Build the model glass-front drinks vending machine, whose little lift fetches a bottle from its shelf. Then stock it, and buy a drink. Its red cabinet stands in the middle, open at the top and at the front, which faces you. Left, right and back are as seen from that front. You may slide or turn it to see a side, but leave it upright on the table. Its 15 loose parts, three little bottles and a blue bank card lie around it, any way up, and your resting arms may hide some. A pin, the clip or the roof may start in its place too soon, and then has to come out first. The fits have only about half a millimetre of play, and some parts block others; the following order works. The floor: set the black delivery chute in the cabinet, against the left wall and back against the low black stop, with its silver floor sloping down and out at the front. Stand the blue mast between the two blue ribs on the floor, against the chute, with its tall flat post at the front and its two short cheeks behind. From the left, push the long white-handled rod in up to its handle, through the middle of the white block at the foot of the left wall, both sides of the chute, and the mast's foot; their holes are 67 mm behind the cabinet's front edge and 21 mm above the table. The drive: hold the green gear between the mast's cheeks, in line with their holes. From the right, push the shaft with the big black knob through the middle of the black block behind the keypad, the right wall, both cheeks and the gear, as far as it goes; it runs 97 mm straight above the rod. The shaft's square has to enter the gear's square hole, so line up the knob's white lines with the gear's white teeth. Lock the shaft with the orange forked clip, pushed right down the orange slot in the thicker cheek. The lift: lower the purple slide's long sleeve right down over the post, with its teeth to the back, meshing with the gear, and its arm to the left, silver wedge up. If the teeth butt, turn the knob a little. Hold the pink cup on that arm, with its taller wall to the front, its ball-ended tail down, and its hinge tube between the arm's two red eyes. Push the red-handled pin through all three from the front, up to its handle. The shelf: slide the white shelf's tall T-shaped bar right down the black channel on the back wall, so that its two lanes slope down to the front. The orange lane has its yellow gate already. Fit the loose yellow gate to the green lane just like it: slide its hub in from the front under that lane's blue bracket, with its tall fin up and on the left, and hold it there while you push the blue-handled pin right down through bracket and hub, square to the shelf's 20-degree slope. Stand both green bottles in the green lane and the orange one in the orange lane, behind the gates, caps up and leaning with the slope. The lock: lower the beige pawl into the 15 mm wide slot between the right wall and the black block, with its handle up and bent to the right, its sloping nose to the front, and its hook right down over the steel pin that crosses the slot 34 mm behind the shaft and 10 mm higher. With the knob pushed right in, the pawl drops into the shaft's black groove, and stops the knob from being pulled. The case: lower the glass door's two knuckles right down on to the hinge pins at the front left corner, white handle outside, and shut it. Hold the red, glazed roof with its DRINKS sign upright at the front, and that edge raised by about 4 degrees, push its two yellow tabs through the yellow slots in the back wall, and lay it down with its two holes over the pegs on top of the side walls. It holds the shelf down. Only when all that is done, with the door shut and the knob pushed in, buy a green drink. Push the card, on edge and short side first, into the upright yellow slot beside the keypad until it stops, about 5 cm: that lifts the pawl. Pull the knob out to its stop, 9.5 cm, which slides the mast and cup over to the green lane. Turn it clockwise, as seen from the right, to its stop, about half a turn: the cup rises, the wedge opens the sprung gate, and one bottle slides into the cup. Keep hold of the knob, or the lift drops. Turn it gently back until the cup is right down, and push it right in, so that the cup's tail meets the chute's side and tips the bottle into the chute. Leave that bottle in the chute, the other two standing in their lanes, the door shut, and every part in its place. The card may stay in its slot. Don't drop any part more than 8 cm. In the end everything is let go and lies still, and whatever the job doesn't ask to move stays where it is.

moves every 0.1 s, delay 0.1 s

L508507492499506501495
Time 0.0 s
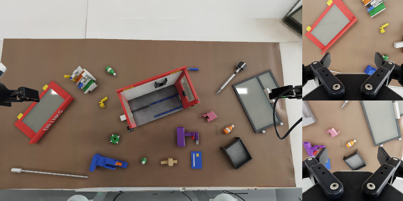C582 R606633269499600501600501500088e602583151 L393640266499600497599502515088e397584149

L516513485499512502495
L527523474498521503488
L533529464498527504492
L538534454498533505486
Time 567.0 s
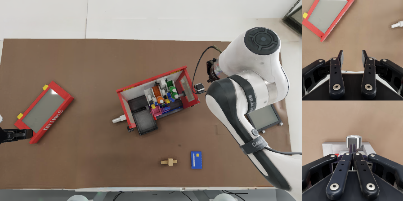C582 R561668292507600503534501406001e594594176 L395639240500600500600500506041e393584121

R510534499500501505500
R508528499500502505500
R507525499500502505500
R507524499500502504500
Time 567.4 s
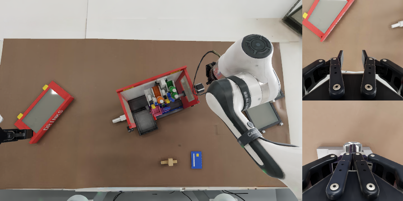C582 R563679292504600500535499406001e595595178 L395639240500600500600500506041e393584121

R507523500501502504500
R506522500501502504500
R505521500501502504500
R505520499501502503500
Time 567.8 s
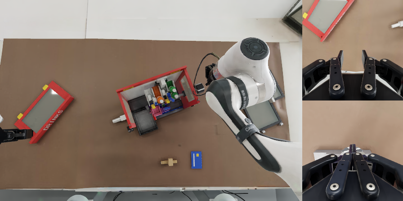C582 R565685293503600499535499406001e596596179 L395639240500600500600500506041e393584121

R504519499501502503500
R503518499501502503500
R503517499502502503500
R503516498502502503500
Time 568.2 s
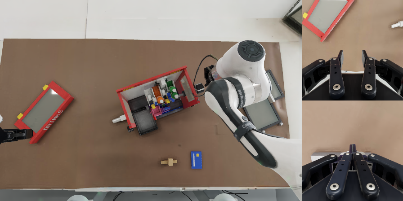C582 R565690293502600499535498406001e596597181 L395639240500600500600500506041e393584121

R503516498502502503500
R503511497502502503500
R503507498502502502500
R503504498502502502500
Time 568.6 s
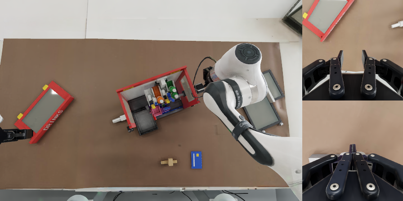C582 R565693293502600499536498407001e596597181 L395639240500600500600500506041e393584121

R503502498502502502500
R503502498502502502500
R503502498502502502500
R503502498502502502500
R503502498502502502500
R503502497501502502500
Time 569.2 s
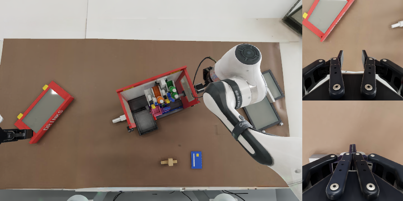C582 R565694293501600500535499406001e596597181 L395639240500600500600500506041e393584121

R503500496
R502497496
R500496496
R500495496
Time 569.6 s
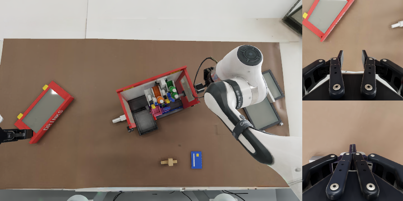C582 R566695293500600500534500406001e596597181 L395639240500600500600500506041e393584121

R500496496
R500496496
R500496496
R500496497
R500496497
R500497497
R500498497
R500498497
R500498498
R500498498
R500498498
R500499498
hold
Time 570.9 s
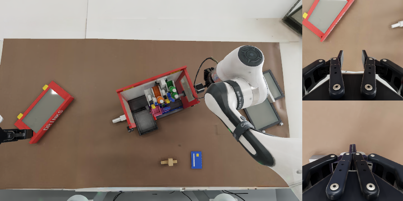C582 R566695293500600500534500406001e596597181 L395639240500600500600500506041e393584121

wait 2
R498498498
R496498498
R494499497
R492499497
R491500497
R491500497
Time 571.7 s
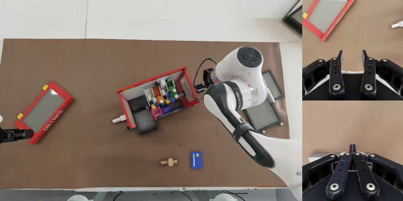C582 R564694292499600500535500406001e596596180 L395639240500600500600500506041e393584121

R491500497
R491499497
R490499497
R489500496
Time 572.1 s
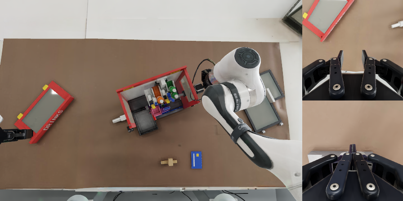C582 R563694291499600500535500407001e595596180 L395639240500600500600500506041e393584121

R488500496
R488500496
R488500496
R488500496
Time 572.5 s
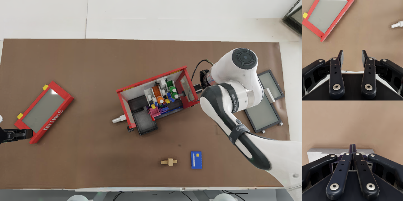C582 R561694291499600500536500407001e595596180 L395639240500600500600500506041e393584121

R488500496
R486500495
R484500494
R482500494
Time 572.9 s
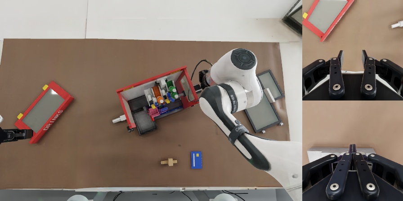C582 R560694291499600500535501406001e595596179 L395639240500600500600500506041e393584121

R480500493
R478500492
R500500500500500500500
hold
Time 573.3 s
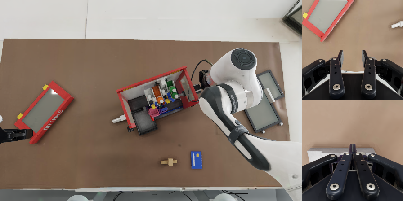C582 R560694290499600500535501406001e595596179 L395639240500600500600500506041e393584121

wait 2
R498500500
R503494501
R508487503
R508476503
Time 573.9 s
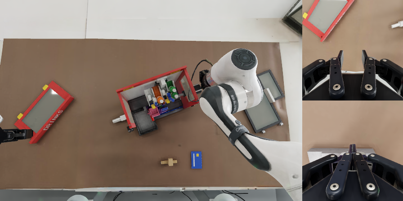C582 R561693291499600501535501406001e595595179 L395639240500600500600500506041e393584121

R507468502
R505473500
R503481500
R502491501
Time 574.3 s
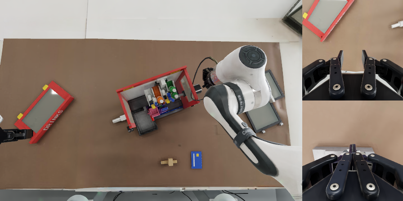C582 R562687291499600502535503406001e595594177 L395639240500600500600500506041e393584121

R502497501
R502499502
R502499502
R502499502
R502499502
R502499502
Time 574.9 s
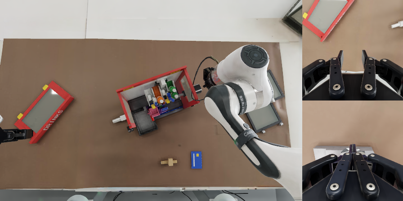C582 R562685291499600502535503406001e595594176 L395639240500600500600500506041e393584121

R501499503
R500500504
R499502504
R499503504
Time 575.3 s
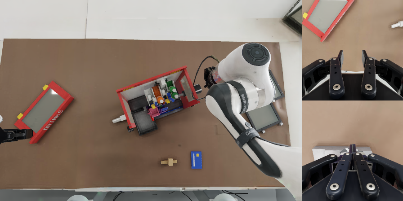C582 R563685291500600501535501406001e595594177 L395639240500600500600500506041e393584121

R499502502
hold
hold
R499499499
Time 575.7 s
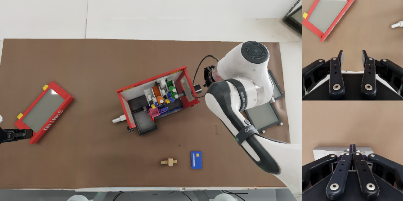C582 R563686292499600500535500406001e595595178 L395639240500600500600500506041e393584121

R499499499
R499499499
R499499498
hold
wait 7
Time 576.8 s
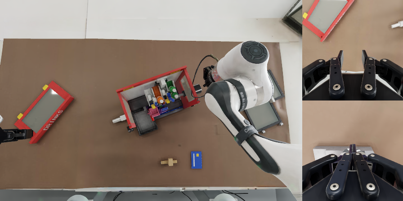C582 R562685292499600500535501406001e595595178 L395639240500600500600500506041e393584121

hold
R511498489499496500514
R520496480499492501500
R531494464498487501509
R539492451497483502500
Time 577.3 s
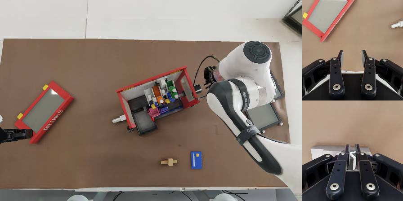C582 R565685290499600499540500408014e596594176 L395639240500600500600500506041e393584121

R541491434497477502504
R540492422496473502506
R529495413496471502512
R519498407496469502500
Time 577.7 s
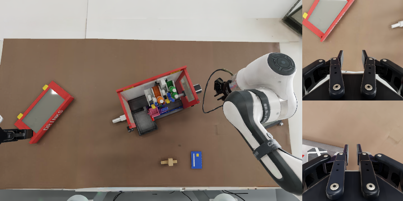C582 R576683275496600493561497421017e598588164 L395639240500600500600500506041e393584121

R503503407497469503511
R491506408497469503505
R478510412497471503509
R468511416498472502505
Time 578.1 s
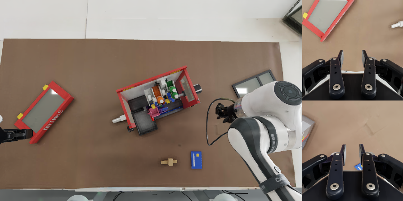C582 R576683249496599486583496445027e597583146 L395639240500600500600500506041e393584121

R458513424498474502509
R452514430498476502505
R449514435499478503508
R447515439499479503500
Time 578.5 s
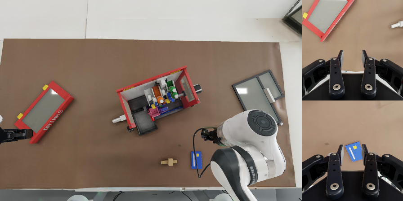C582 R562687227498598480595496470036e595582132 L395639240500600500600500506041e393584121

R445515444499480503500
R443515449500481503500
R444515456500483503500
R446515462501485503500
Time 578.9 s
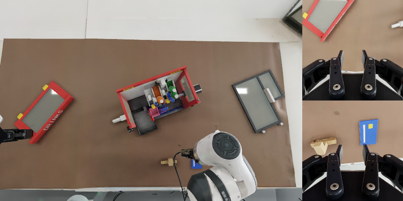C582 R543692209501597476599497490039e594582127 L395639240500600500600500506041e393584121

R453514471501487503500
R458513477501490503500
R472511488500494503500
R483508497500497502500
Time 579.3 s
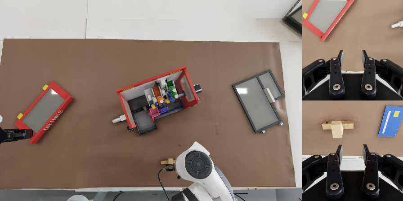C582 R530695198503597476600498505039e594582126 L395639240500600500600500506041e393584121

R491505503
R493503506
R493502506
R493501506502501502500
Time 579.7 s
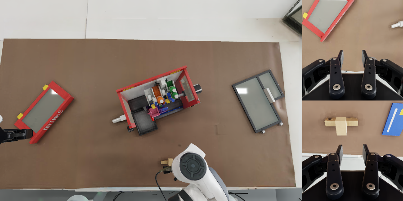C582 R528696196504597475600498506039e593582127 L395639240500600500600500506041e393584121

R493501507502501502500
R493501506
R493501506
R493501506
R493501506
R493501506
R493501506
R494501504
R496501502
R497500501
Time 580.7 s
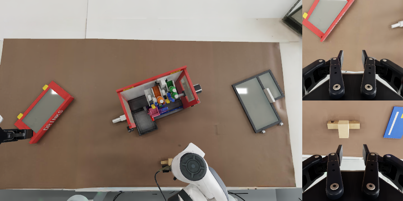C582 R527697198502597476600499506039e593582128 L395639240500600500600500506041e393584121

R498500501
R498499501
R498499501
R498499501
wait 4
